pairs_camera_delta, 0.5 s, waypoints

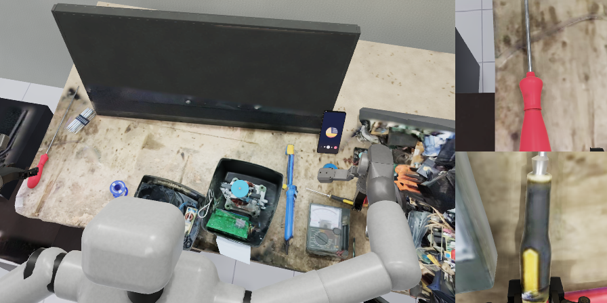R 409 168 1289, 8 50 86, 31 -83 46, 19. L -640 52 1267, 13 -21 97, 98 16 -9, 72. Camera 1237, 0 -48 -88

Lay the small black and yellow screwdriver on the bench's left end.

R: position x=-136 y=-104 z=-112 rotation rx=+10.0 ry=-16.8 rz=+15.2 grip=-19 | L: position x=+0 y=+0 z=+0 rotation rx=+0.0 ry=-0.1 rz=+0.0 grip=+1
